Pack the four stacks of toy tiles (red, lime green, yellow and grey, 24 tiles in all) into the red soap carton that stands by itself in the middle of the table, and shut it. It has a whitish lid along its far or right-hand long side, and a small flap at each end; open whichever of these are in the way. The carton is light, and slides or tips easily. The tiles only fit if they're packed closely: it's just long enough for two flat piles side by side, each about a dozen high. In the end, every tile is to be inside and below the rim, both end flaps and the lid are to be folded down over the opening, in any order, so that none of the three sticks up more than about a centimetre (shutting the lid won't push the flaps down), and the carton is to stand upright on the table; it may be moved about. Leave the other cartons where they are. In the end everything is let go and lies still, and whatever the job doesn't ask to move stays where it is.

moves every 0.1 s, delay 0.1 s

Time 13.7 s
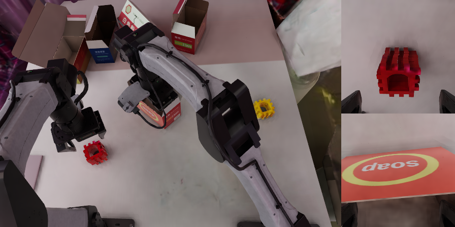C564 R480663337501600500433501574088 L434657304501599489590504543074

R501499496499501499510
R501500496499501499505
R501501496498501499505
R501501496498501499505
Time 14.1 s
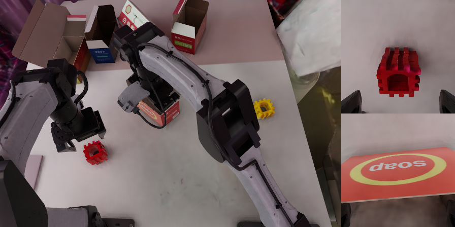C564 R480663337501600500433501574093 L434657304501599489590504543074

R501501496498501499505
R501501496498501499505
R502498493499515500505
R502495491500528500505
R504495486500537500505
R506494483500541500505
R508494482500542500505
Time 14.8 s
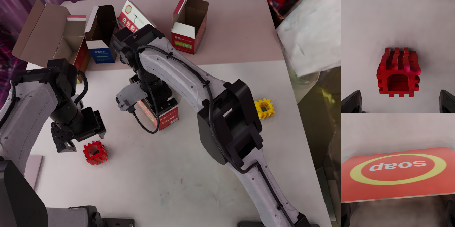C564 R481663334501600499455501589093 L434657304501599489590504543074

R508494482500543500505
R508494483501543501500
R509494482501544501500
R508494482501544501500
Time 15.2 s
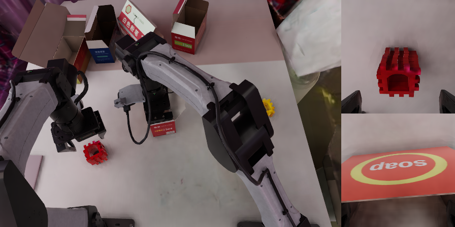C564 R483663328502600498493502600094 L434657304501599489590504543074

R506494483501544501500
R505494484501543501500
R505494484501543501500
R505494484502543501500
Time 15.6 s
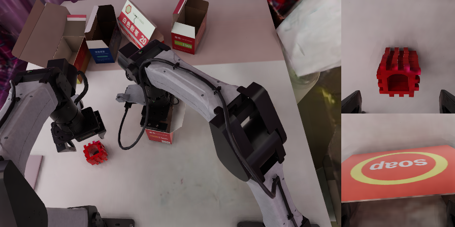C564 R486663323502600497533502594094 L434657304501599489590504543074

R505494484502543501500
R505494484502544502500
R504494485503543502500
R504494486503543502500
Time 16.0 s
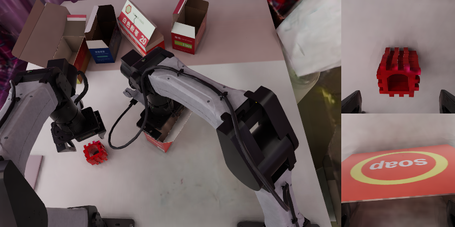C564 R489663317503600496567501574094 L434657304501599489590504543074

R503494486504543501500
R504494487504541501500
R505494488504539501500
R505495491504534501500
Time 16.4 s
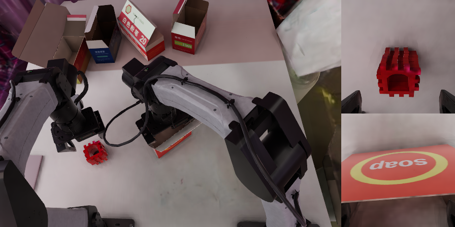C564 R490663311502600495590501544094 L434657304501599489590504543074

R505496493504530501500
R505498495504524500500
R506500495504519500500
R506500498504513499500
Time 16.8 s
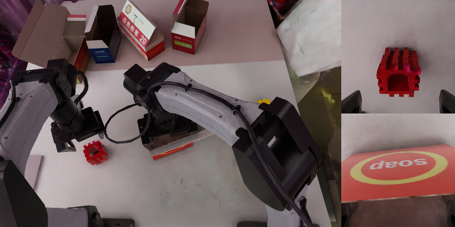C564 R490663307500600495598501521094 L434657304501599489590504543074

R506499500504508499500
R506499502503505498495
R507499503503503498495
R507499503503503498492
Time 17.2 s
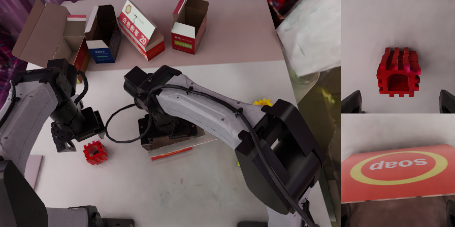C564 R490663307499600495599502515090 L434657304501599489590504543074

R506499503504502498492
R506499503504502498492
R506498503504501498492
R505497504504501499492
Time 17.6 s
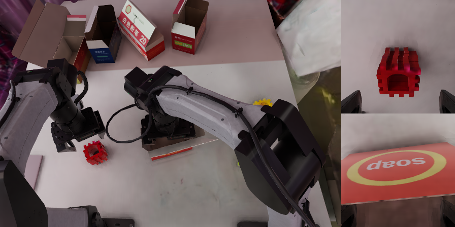C564 R491663306500600495599501514079 L434657304501599489590504543074

R505497504504501499492
R505497504504501499492
R505497504504501499493
R505497504504501499500
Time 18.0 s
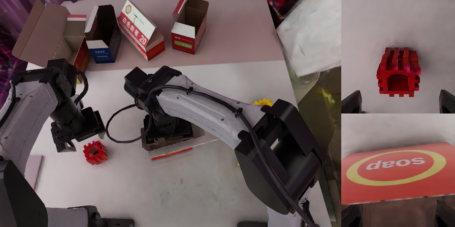C564 R491663306500600495599501514067 L434657304501599489590504543074

R504496504504501499500
R502495505504500500500
R501495504
R500497502
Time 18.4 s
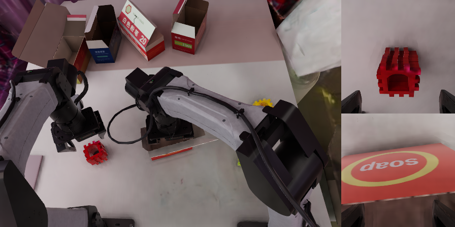C564 R492663307501600497599499514066 L434657304501599489590504543074

R507481495498500498500
R513465489495500495500
R508444495498497498500
R501430503501495502500
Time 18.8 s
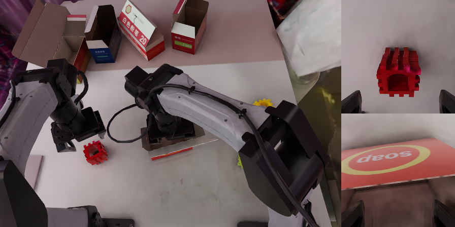C564 R493657306503600495599497514066 L434657304501599489590504543074

R515440510502493503500
R533457512501491502500
R559482515498491499500
R569495519498491499500
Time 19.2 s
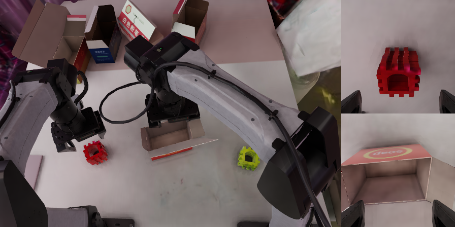C564 R499641312498600500598501517066 L434657304501599489590504543074

R572509519497490499500
R570517520497488500500
R566523522498487501505
R563526524500487502505
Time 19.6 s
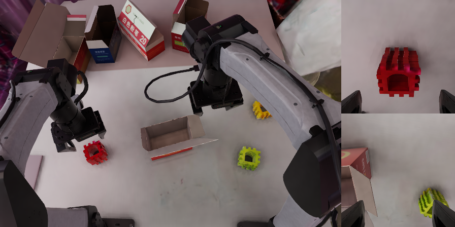C564 R525646319501600495598500519068 L434657304501599489590504543074

R562528524500487502505
R561529525501487502500
R559531524500489502500
R558537522497491501500
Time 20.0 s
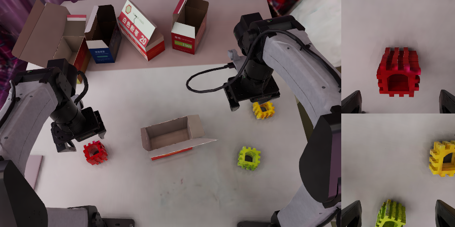C564 R547653326500600495597501523072 L434657304501599489590504543074

R546535516496493501500
R535529512496494501500
R518517508498494501500
R506510505499495501500
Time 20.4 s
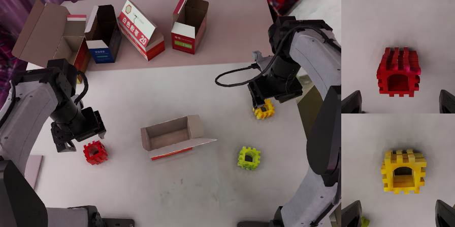C564 R561661329500600491597502524072 L434657304501599489590504543074

R500506504499496501500
R499505504499497501500
R499505503499497501500
R499505503499497501500
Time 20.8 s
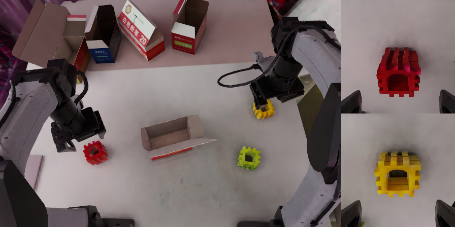C564 R561661330500600492597502526072 L434657304501599489590504543074

R499505503
R499505503
R499505503
R499505503
R499505503
R499505503
